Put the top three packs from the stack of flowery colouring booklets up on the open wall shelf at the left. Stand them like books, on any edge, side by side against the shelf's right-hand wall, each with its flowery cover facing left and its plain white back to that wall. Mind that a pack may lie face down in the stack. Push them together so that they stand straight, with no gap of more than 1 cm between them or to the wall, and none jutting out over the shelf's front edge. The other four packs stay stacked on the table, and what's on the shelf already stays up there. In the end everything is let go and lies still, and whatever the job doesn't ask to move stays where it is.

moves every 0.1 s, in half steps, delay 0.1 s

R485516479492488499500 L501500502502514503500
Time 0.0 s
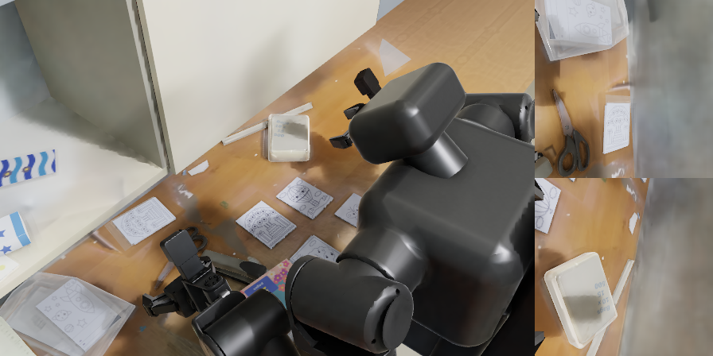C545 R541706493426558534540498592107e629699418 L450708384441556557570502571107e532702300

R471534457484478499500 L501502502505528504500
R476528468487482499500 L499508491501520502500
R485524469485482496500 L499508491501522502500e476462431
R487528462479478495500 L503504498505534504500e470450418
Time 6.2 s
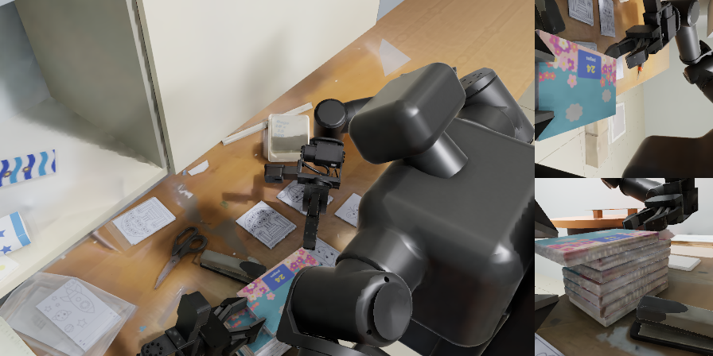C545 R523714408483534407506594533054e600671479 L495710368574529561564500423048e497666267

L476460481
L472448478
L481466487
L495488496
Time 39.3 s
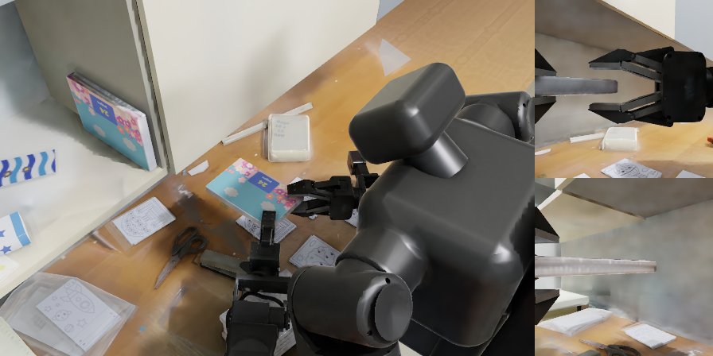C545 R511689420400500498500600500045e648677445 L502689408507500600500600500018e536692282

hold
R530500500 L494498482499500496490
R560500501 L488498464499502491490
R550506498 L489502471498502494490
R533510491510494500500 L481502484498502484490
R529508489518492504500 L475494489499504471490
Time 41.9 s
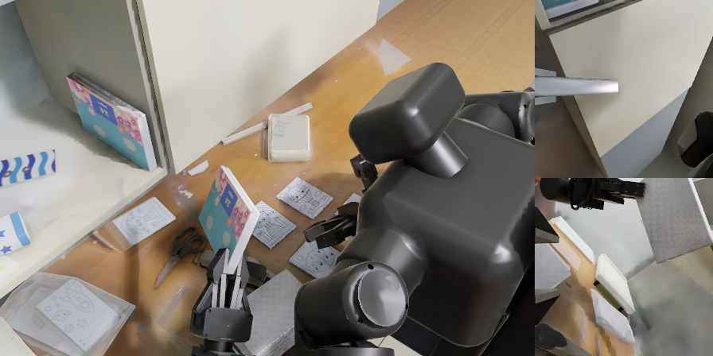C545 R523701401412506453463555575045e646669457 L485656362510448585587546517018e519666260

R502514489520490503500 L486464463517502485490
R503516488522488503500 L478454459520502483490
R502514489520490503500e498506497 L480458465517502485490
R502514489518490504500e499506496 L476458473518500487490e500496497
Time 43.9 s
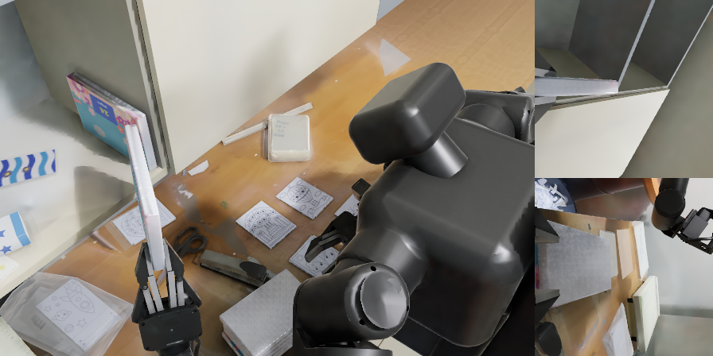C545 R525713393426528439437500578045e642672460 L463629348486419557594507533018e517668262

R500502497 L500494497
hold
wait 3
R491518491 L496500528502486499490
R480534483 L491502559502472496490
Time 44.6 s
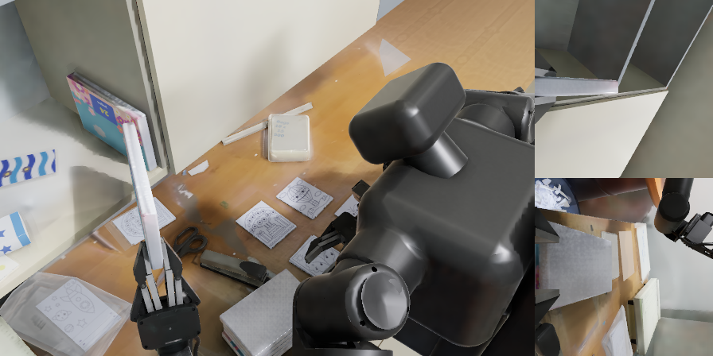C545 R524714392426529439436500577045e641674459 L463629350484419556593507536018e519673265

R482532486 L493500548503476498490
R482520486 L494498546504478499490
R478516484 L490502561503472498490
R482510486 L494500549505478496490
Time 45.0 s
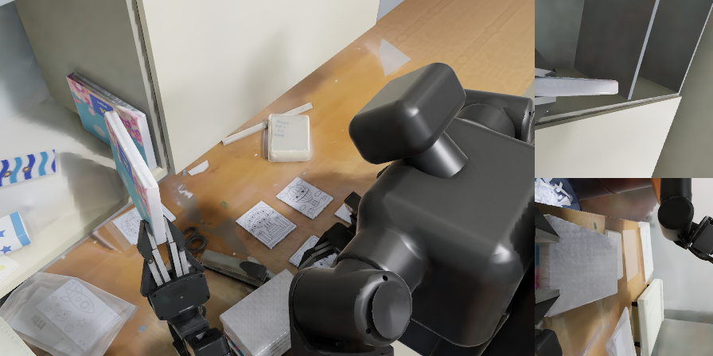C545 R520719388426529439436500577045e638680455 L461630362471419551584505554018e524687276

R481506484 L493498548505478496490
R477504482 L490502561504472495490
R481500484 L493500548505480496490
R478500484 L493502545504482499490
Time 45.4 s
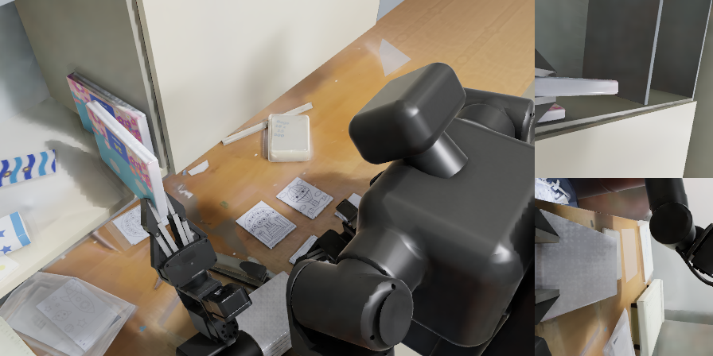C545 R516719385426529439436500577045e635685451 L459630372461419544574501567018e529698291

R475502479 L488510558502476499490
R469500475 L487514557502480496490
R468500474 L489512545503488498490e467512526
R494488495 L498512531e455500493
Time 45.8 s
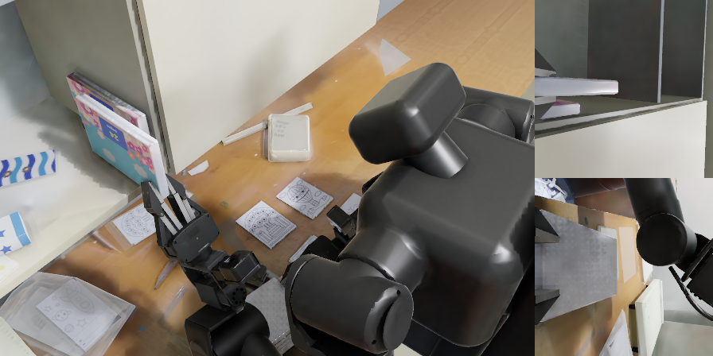C545 R511719381426529439436500577045e632688449 L456633382454419536563499578018e530704303

R520476517 L510510527
R539470536e544458523 L509508516
R545464541e549446526 L504506509
R534474530 L504502505e477492482
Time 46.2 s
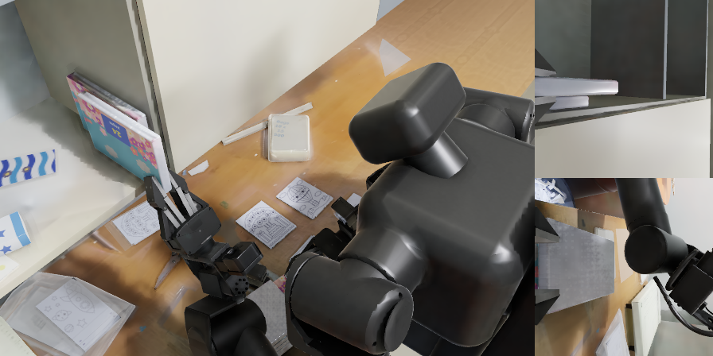C545 R517713386426529439436500577045e635684452 L457634385455419537563500577018e525703302

R527484537 L504502505e472492478
R527486547 L506502508
R527490550 L505502506
R516494528 L502502503
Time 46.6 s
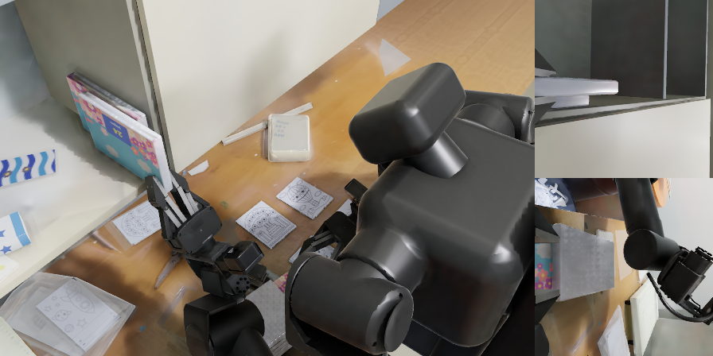C545 R522710394426528439436500577045e641675458 L458634385454419537563499577018e522703300

R511496522 L502502503
R512494523 Le487494489
R513496525 Le486494488
R511498522 L502502503
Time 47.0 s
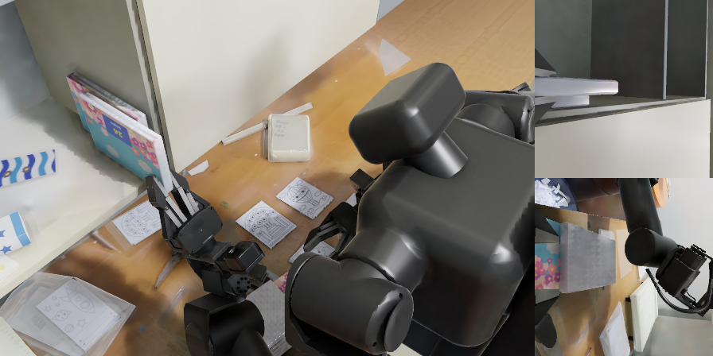C545 R525709397426528439436500577045e642669461 L458634386455419537563500577018e521702300

R509498519
R507500517
R505500514
R505500514
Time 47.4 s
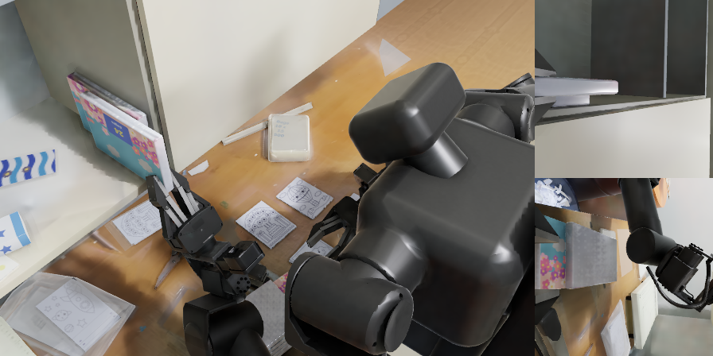C545 R526708400426529439436500577045e643665464 L458634386455419537563500577018e521702299

R505498514
R507500512
R503502508
R501502504
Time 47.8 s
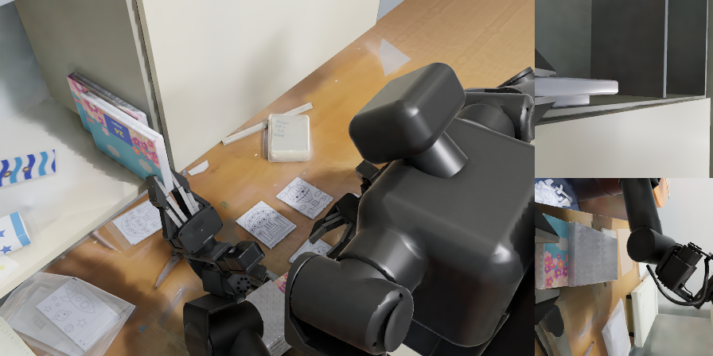C545 R527708402426529439436500577045e644663465 L458634386455419537563500577018e520702299

hold
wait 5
L500500500500498500514
L496500498500498500511
L519504479500500500508
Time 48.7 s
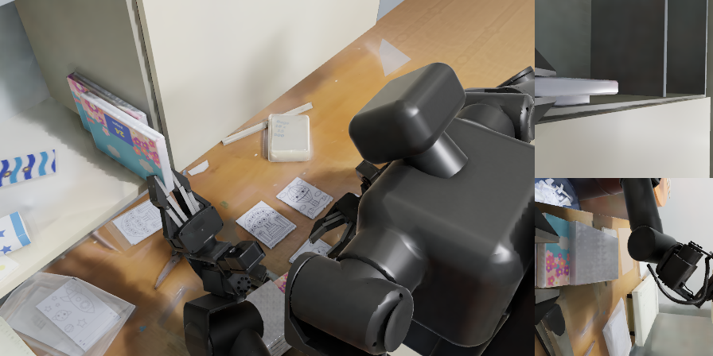C545 R527708402426529439436500577045e644663465 L458635386455419537563500578026e522702298

L542508459
L536508464
L524500472496498495490
L523492471494496492490
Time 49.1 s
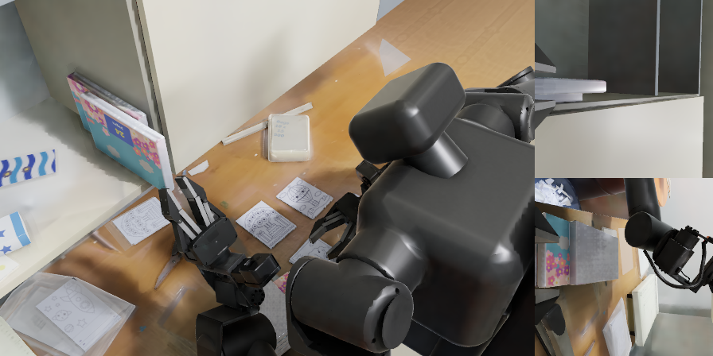C545 R527708402426529439436500577045e644663465 L465636380454420538564500577025e527699292

L518482477491498487476
L507474485488498487481
L492474499492498493491
L477480512
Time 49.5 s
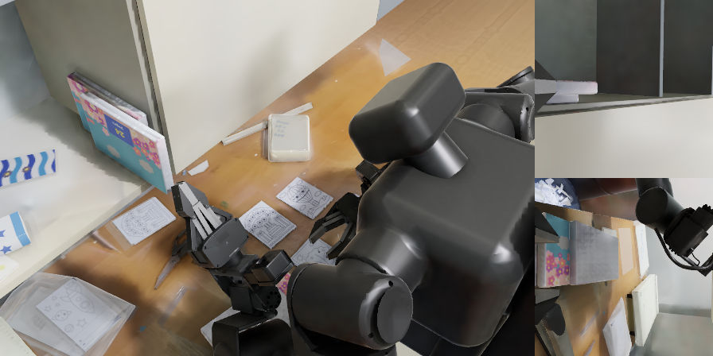C545 R527708402426529439436500577045e644663465 L467633378447427543563500578000e531696287

L465486523
L462492526
L460496527
L458496528
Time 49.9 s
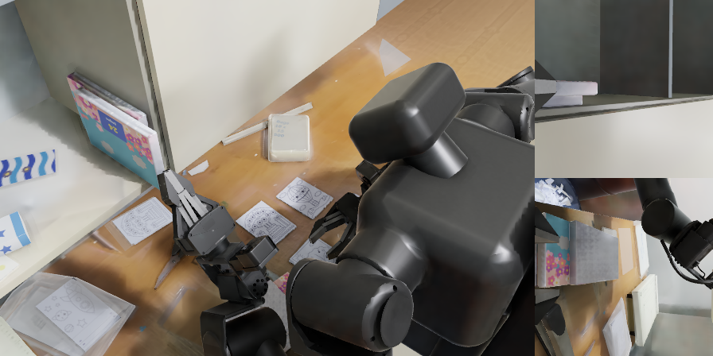C545 R527708402426529439436500577045e644663465 L459631384447427543563501578000e525699292

L460496530
L458496528
L492502493500500497500
L525508457
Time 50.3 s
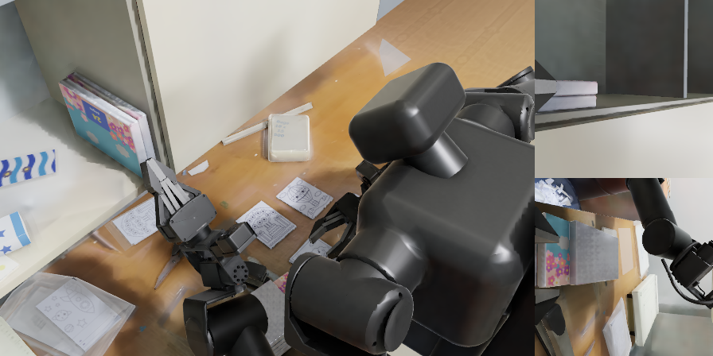C545 R527708402426529439436500577045e644663465 L454632388447427543563501578000e522700295

L540512443
L525522459497500490500
L513528473495502479500
L499534488493504470500
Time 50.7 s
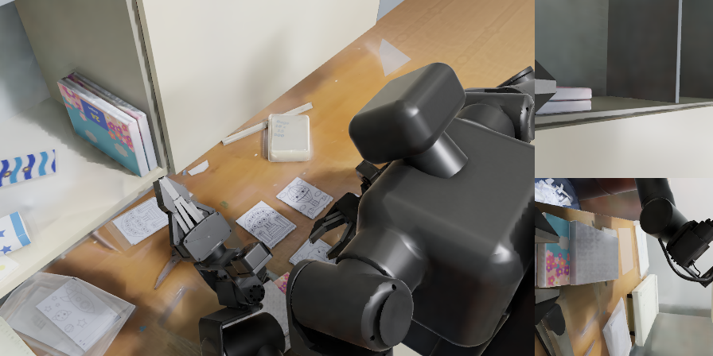C545 R527708402426529439436500577045e644663465 L460636380443432545564497577000e529696287

L488538501494506468500
L485538506495508466500
L485540503494510465500
L486542501495512466514
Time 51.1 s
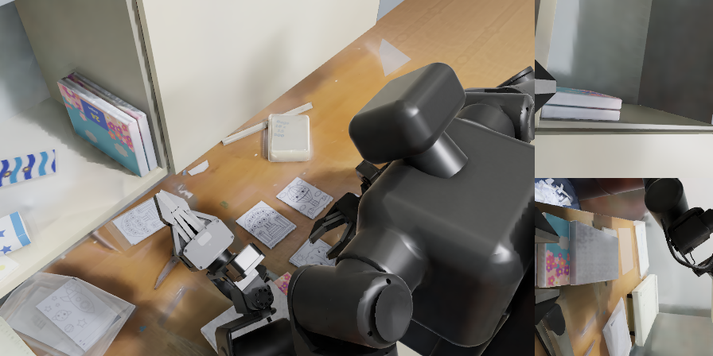C545 R527708402426529439436500577045e644663465 L457645382431450552567484573000e533691281

L486542498495512469506
L484542495495512469507
L484542492495514469500
L486544488495514469507
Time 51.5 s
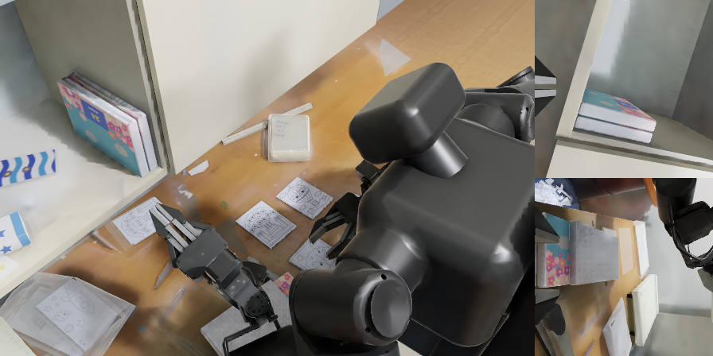C545 R527708402426529439436500577045e644663465 L454654382427469561568469566007e534686275

L488546487495514469506
L488546484495514469509
L490546483496514471506
L492548479496514471509
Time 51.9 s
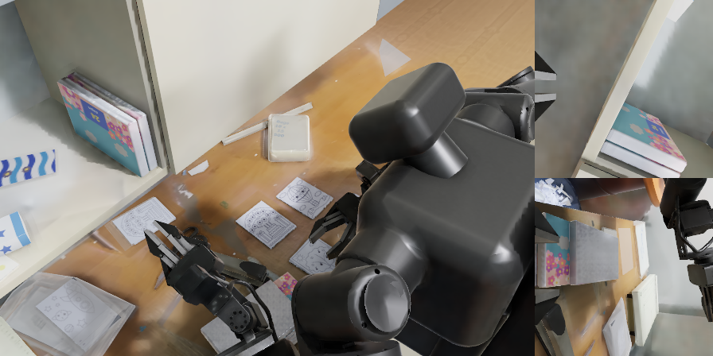C545 R527708402426529439436500577045e644663465 L452665379430488570567455559016e533677267

L495552476495514469507
L497554472496514471510
L500552473496514471507
L502556469496514471510
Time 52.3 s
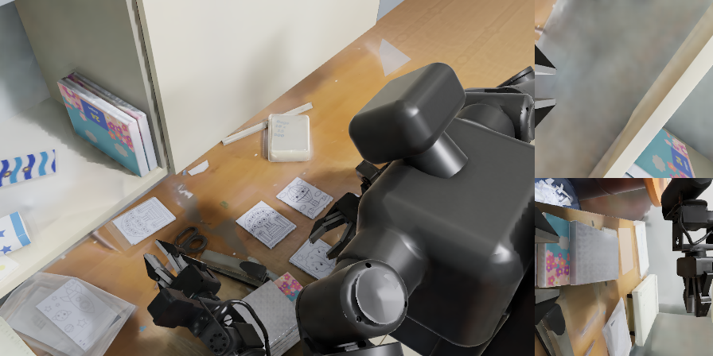C545 R527708402426529439436500577045e644663465 L452676375437504578561440552027e533667261

L505556466497514472507
L509560461496514471510
L513560461496514471507
L518558457496514471511
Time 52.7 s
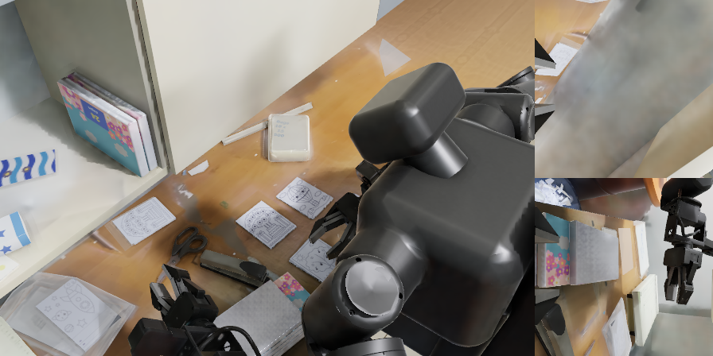C545 R527708402426529439436500577045e644663465 L455687369449517585552428546038e533656256

L521558455499512471508
L514538468497506482506e511476495
L516536468498506484509
L527538463502508479508
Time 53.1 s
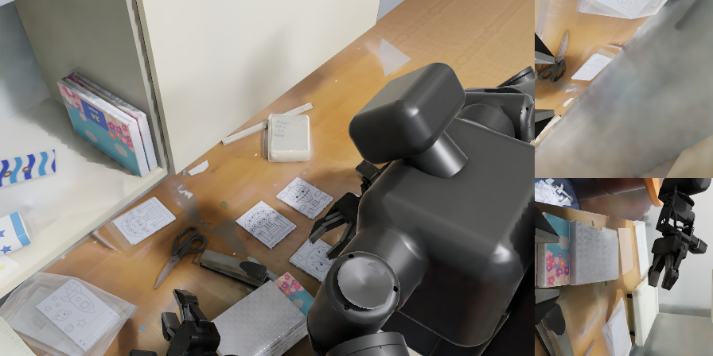C545 R527708402426529439436500577045e644663465 L460696363460524588543420541047e534648254

L523542461499506478506
L526540461497506480500
L532540459499508478500
L532540459500508480500
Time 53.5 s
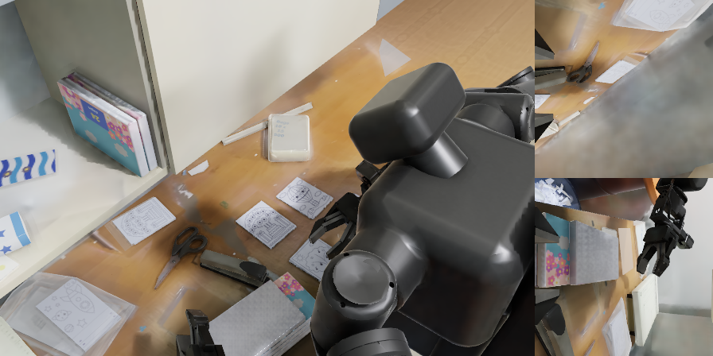C545 R527708402426529439436500577045e644663465 L467704355469529591532413538053e534644253

L535540460500506480500e507484500
L541540458501506477500e507486500
L536536461501504477500
L538538460501504477500
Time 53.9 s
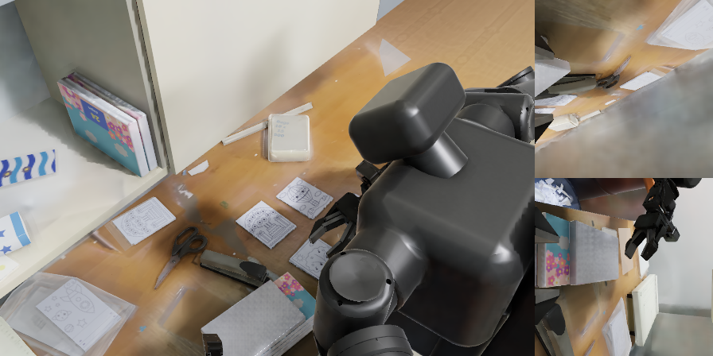C545 R527708402426529439436500577045e644663465 L475712348478531592520409536053e534640253

L544538458501506474500
L539536462499506478500
L532530466497506480500
L530526470500506480500
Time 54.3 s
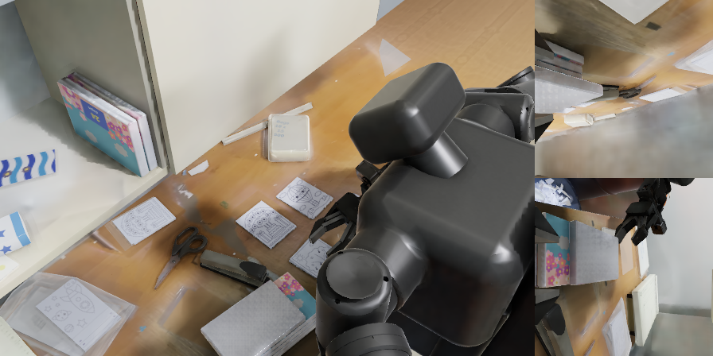C545 R527708402426529439436500577045e644663465 L483719341488533594506406534053e532637252

L526524474500504483500e492500499
L520520480499502486500e496504501
L507510500500500493500
L499506513
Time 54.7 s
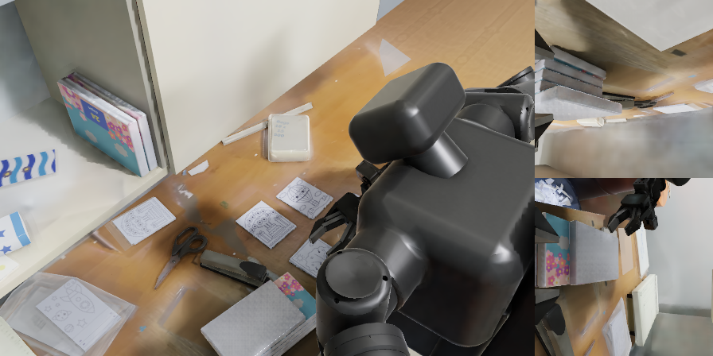C545 R527708402426529439436500577045e644663465 L487723337493534594497406534053e530637252

L496502518
L496502518
L496502515
L496500515
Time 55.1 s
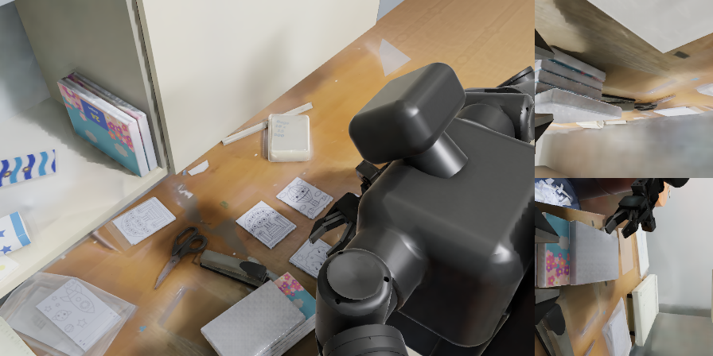C545 R527708402426529439436500577045e644663465 L487724340493534594497406534053e529639252

L496500515
L497500512
L498498507
L498498504
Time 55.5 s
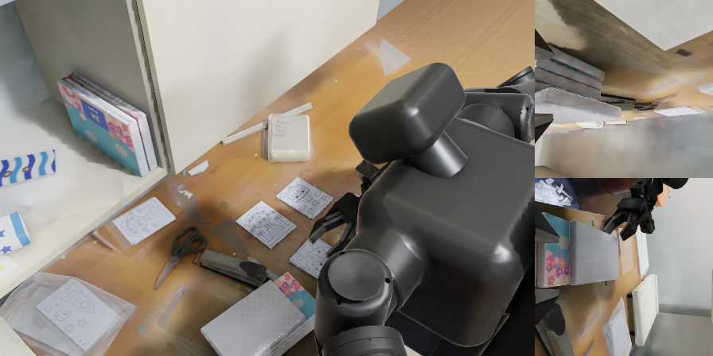C545 R527708402426529439436500577045e644663465 L487724342493534594497406534053e528640252

L497498502
L497498502
L497498502
L497498502
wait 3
L498496514514500502495
L498494528527500503495
L500498534531500502490
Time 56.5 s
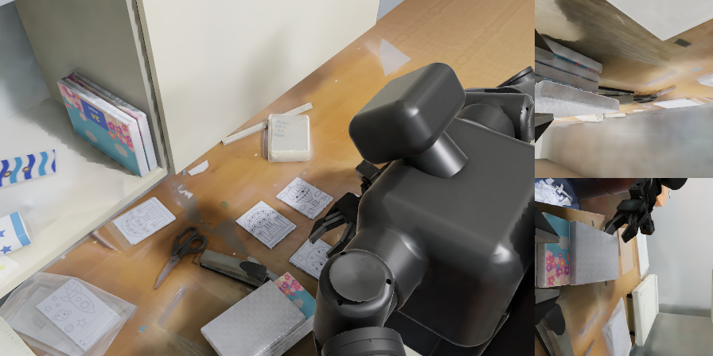C545 R527708402426529439436500577045e644663465 L486723345493525597499403525050e527644253

L500498534533500501492
L500500530530500500490
L500504527528500502493
L501504514517500500460
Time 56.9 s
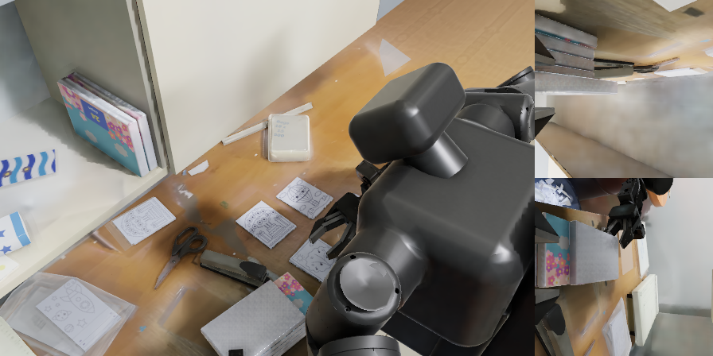C545 R527708402426529439436500577045e644663465 L486721351492502600501400502038e525653255

L502506506504500499462
L502504499500500500475
L502502499500500500483
L502500499500500500483
